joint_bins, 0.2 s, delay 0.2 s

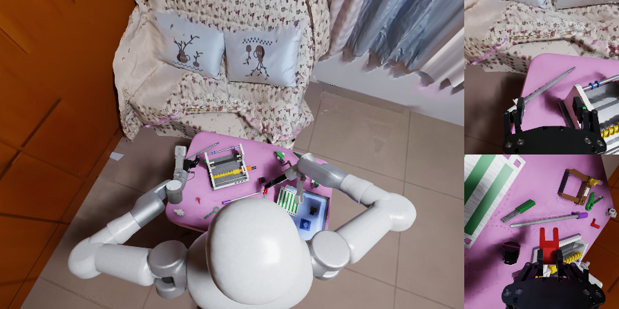R joints 70 61 -102 -96 -72 -53 -13, 320 -153 121, -15 63 -76, -32 70 64, 17. L joints -42 71 70 -124 -88 14 45, 468 230 219, 81 -11 -58, -14 -99 -1, 68. Camera 46 33 1262, 37 -1 -93, -7 -100 -2

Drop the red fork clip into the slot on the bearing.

131 119 127 136 96 143 101 0 128 128 128 128 128 128 128 255
